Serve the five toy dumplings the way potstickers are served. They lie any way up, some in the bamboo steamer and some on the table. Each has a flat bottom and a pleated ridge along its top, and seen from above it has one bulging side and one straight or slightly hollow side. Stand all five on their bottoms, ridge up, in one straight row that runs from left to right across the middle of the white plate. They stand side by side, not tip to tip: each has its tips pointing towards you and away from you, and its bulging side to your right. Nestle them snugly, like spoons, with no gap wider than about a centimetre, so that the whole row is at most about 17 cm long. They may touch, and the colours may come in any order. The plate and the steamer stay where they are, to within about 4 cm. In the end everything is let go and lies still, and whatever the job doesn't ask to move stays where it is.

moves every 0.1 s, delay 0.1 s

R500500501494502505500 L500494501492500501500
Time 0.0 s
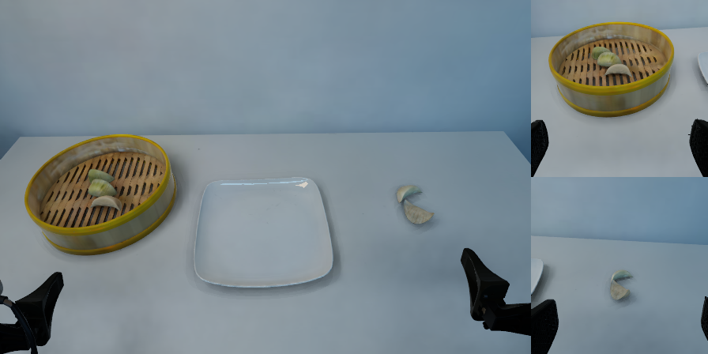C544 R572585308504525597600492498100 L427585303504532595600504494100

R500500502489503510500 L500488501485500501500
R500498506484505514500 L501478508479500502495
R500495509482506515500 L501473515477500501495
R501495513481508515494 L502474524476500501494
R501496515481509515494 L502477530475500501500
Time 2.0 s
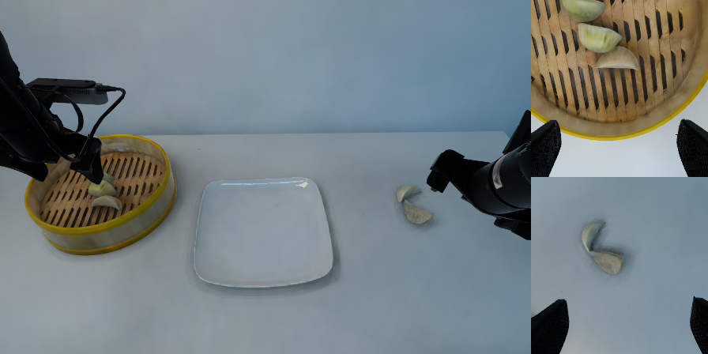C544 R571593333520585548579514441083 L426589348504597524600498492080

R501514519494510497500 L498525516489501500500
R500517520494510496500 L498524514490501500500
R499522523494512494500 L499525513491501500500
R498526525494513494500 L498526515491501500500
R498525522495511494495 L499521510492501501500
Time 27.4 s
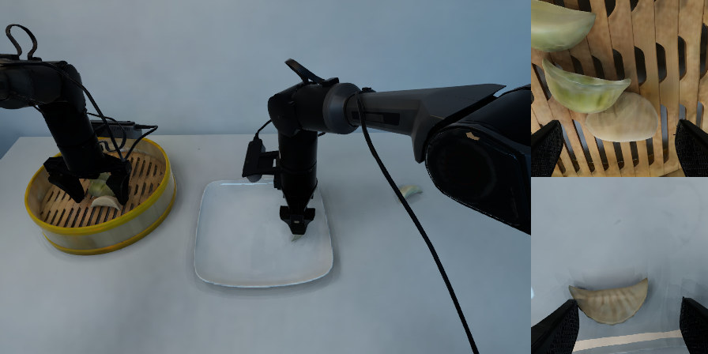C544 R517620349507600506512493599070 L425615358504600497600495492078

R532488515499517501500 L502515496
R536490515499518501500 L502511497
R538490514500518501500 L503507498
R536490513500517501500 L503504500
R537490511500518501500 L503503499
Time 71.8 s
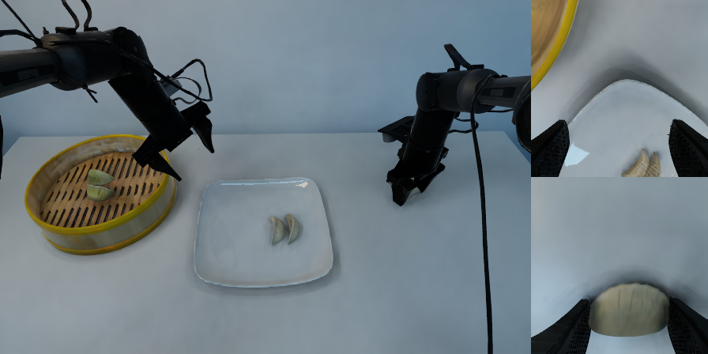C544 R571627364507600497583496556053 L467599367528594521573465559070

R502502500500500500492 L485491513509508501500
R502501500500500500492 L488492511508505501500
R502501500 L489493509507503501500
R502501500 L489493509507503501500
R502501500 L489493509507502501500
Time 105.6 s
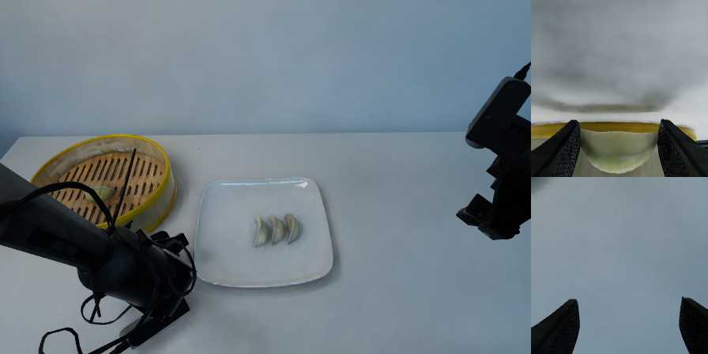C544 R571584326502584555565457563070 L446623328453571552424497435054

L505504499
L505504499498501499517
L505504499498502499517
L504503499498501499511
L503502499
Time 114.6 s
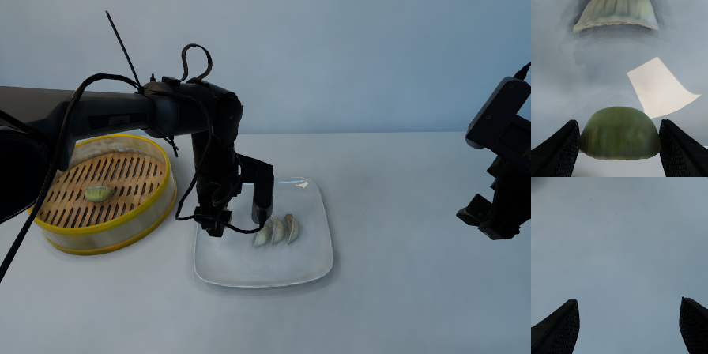C544 R572584326502584555565457563070 L483614342498600498495498400055

L515500501500496498500
L513499501500497498500
L510500500
L508502499499499499500
L506504499
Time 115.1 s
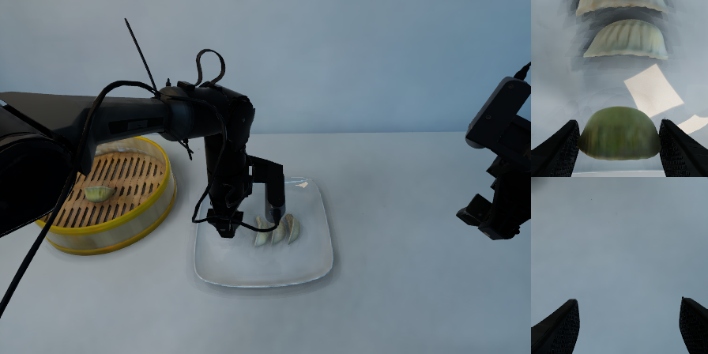C544 R572584326502584555565457563070 L486616343499600497499497400055

L505503499
L505499500
L506497500
L505497500
L505497500
L505497500
L505497500
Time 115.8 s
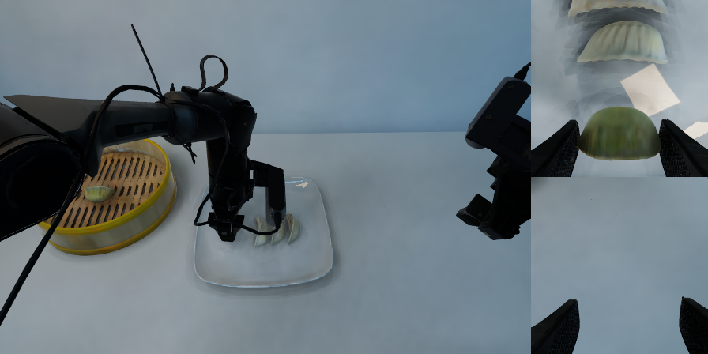C544 R572584326502584555565457563070 L487618343498600495500495400055

L504497500
L503497501
L501497501
L500498501
hold
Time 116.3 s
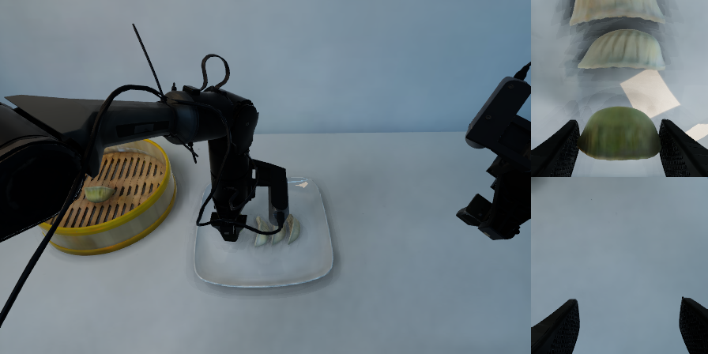C544 R572584326502584555565457563070 L488618343499600496500496400055

hold
L503503501
L506506502
L506507502
L506510500
L505511499
L505511499
L505510499
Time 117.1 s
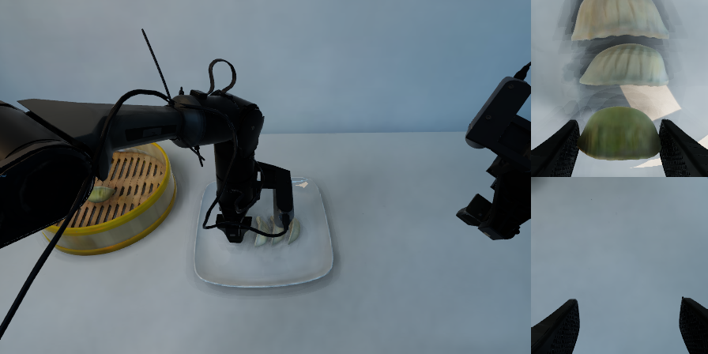C544 R572584326502584555565457563070 L490620343500600496500496400055

L505508499
L505507499499500501500
L503506499
L501505499
L500504499
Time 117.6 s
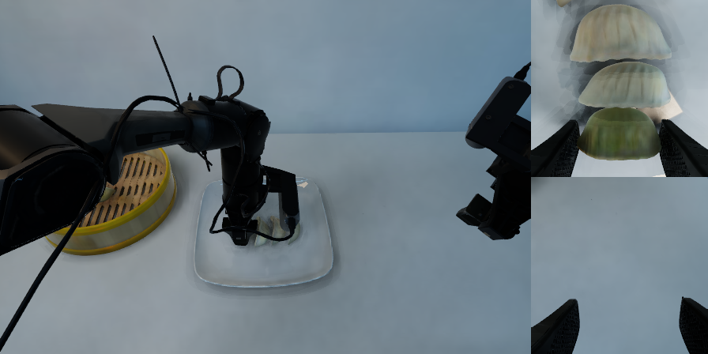C544 R572584326502584555565457563070 L492622343500600496500496400055

L499503499
L499503499
L499504498
L499503498
L499502499
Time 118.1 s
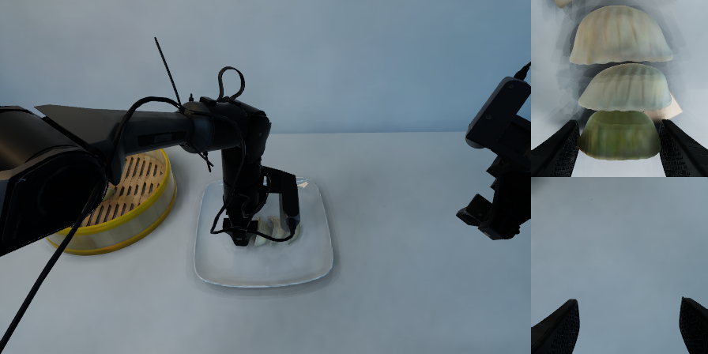C544 R572584326502584555565457563070 L492622343500600496500496400055

hold
hold
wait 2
L499500499500500500516
L499500500500500500516
L499500500500500500510
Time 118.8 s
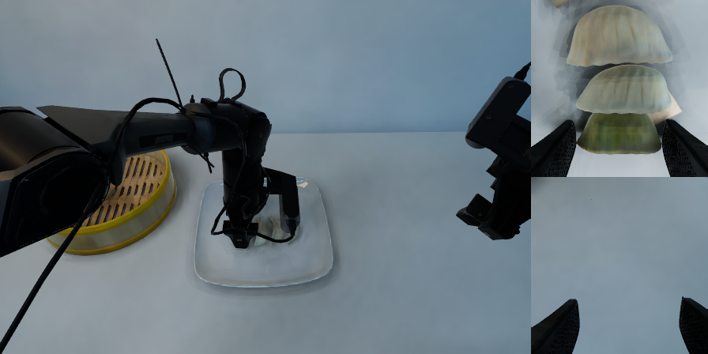C544 R572584326502584555565457563070 L492623343499600496500496400065

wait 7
L499493499
L499486498
L494467503503496497500
L490450508506492495500
L481452515506486495500
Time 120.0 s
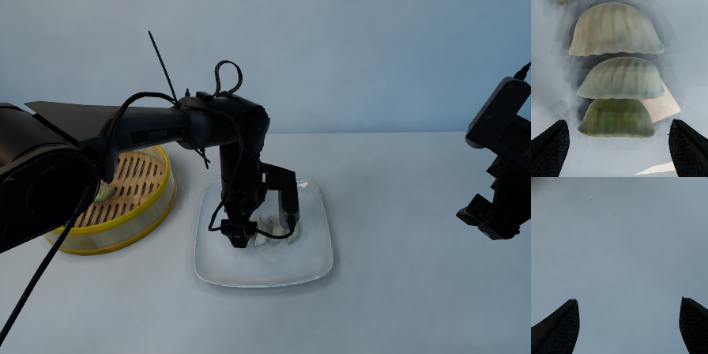C544 R572584326502584555565457563070 L491617343500600497501497400070

L473462520505482495500
L475477518503484496500
L473481518503483496500
L471481518503482496500
L476483514503484496500
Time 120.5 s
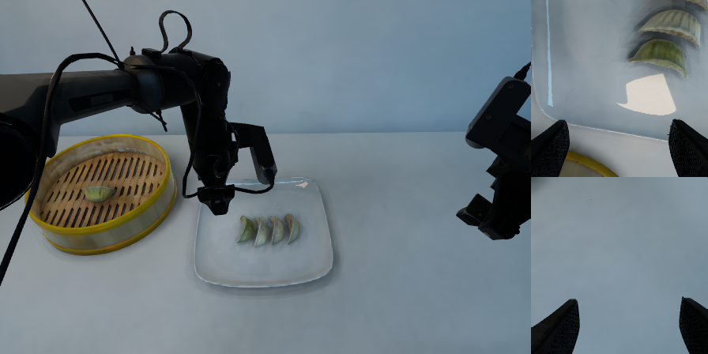C544 R572584326502584555565457563070 L481605351505600505522503402070

L472484515503483496500
L469484515503481496500
L474487513502484497500
L470488513502482497500
L467489514502481497500
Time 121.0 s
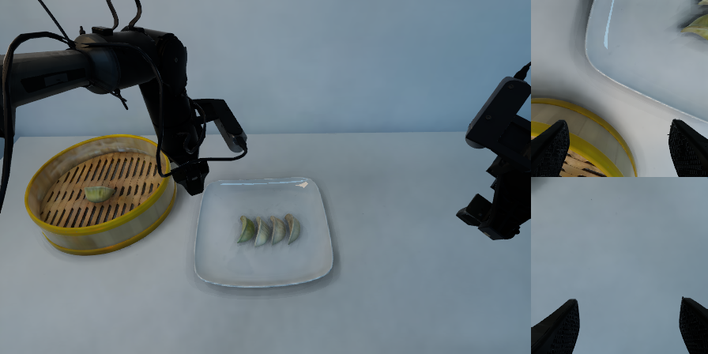C544 R572584326502584555565457563070 L469600357507599509544505410070

L474490511502484497500
L470493511501483497500
L466496511500481497500
L474497509500484497500
L469500509500483498505
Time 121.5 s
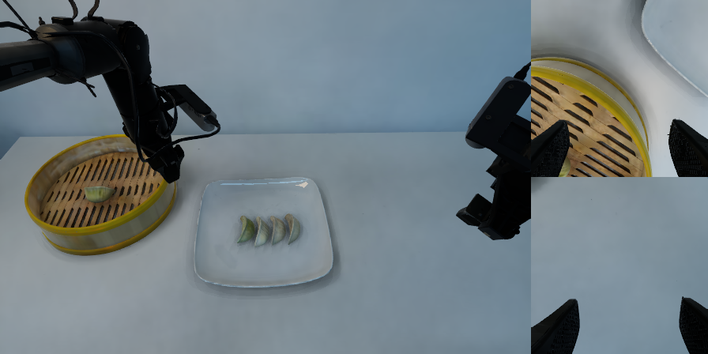C544 R572584326502584555565457563070 L456598362507599512564505423070

L466502509499481498505
L473503507499484498500
L469507507498483498500
L466511507497482498500
L472511506497485498500
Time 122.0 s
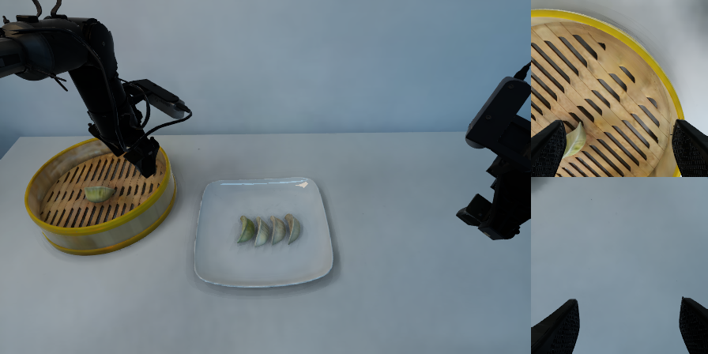C544 R572584326502584555565457563070 L443599365506599513580503440074

L470511505497484498500
L471510504498484498500
L473510504498485498500
L481507504499489498500
L485506503499491499500
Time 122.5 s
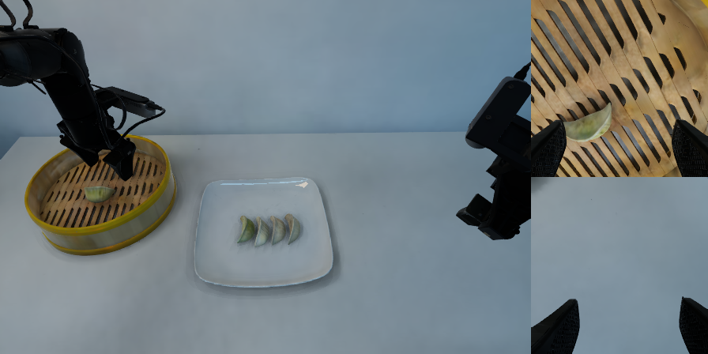C544 R572584326502584555565457563070 L430603366505599510591500458074

L487505503499492499500
L487505503499492499500
L487505503499493499500
L489504503500494499500
L491503503500495499500
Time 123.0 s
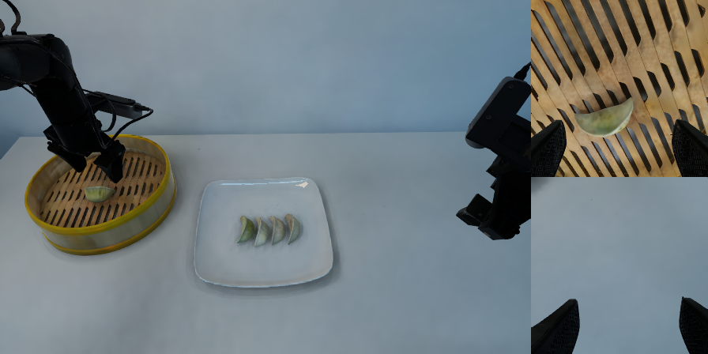C544 R572584326502584555565457563070 L424605367505600508594498466074

L492502503500495499500
L492503503500496499500
L492503503500496499500
L495502503500497499500
L498501503
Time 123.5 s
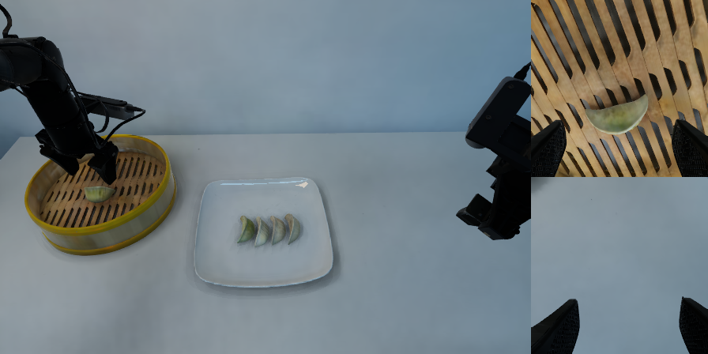C544 R572584326502584555565457563070 L421606366505600508596498471074

L500500503
L500500503
L500500503
L500500503
L500500502
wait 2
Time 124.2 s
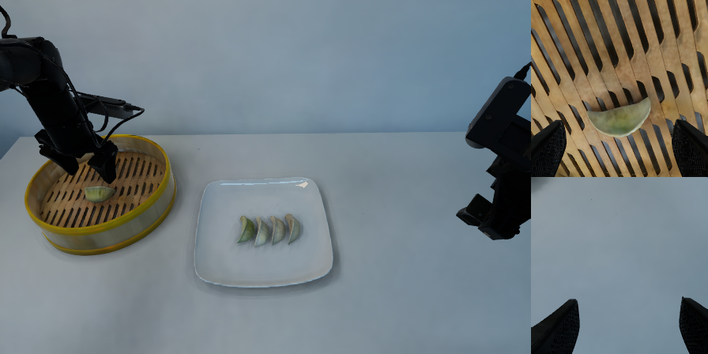C544 R572584326502584555565457563070 L421606367505600508596497472074

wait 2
L499505500499492500500
L499510500498484499500
L499517500498481499500
L499519500498483499500
L499518500499486499500
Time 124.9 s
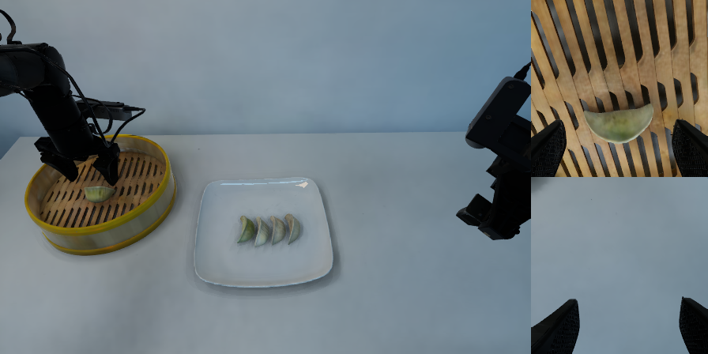C544 R572584326502584555565457563070 L420610367505600506599496487074

L499513501500491500500
L500511500500496500500
L500510500
L500511499
L501512499
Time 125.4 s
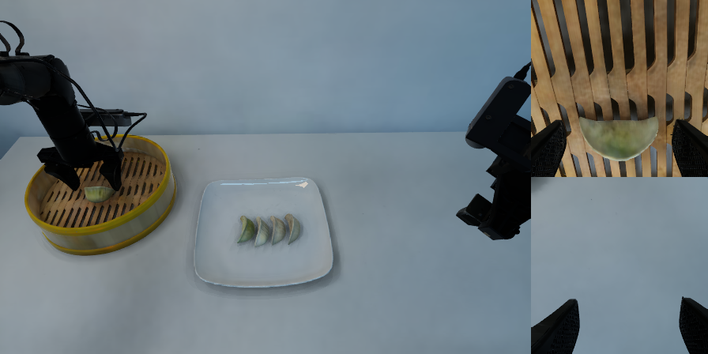C544 R572584326502584555565457563070 L420614367505600505600495497074

L501512499500501500500
L501511499
L501508499
L501505500
L501503500
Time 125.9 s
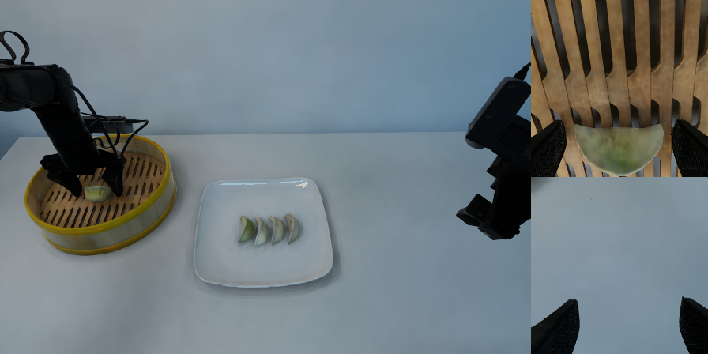C544 R572584326502584555565457563070 L420617366505600504600495497074

L501503500
L501503501
L501503500
L501502500500501500492
L501501500500500500492
L501500500500500500485
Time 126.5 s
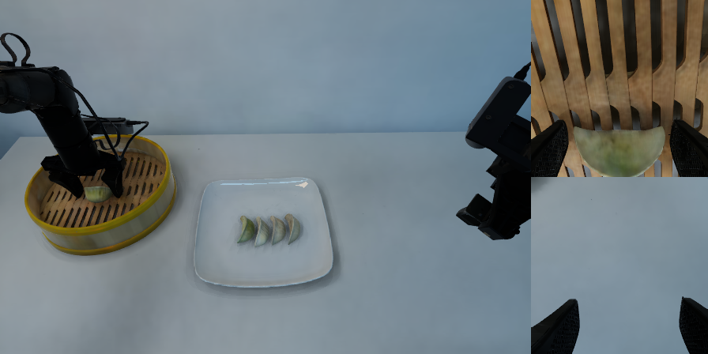C544 R572584326502584555565457563070 L420618366505600505600495498069

L501500500500500500485
L500500500500500500485
L500500500500500500485
L500500500500500500485
L500500500500500500492
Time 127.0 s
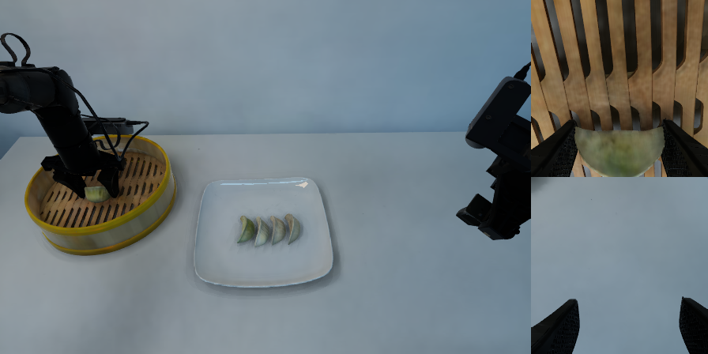C544 R572584326502584555565457563070 L420618366505600505600495498056

L500500500500500500492
L500500500500500500492
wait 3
L499493497499500500506
L499486494498499500500
L508472496500492500500
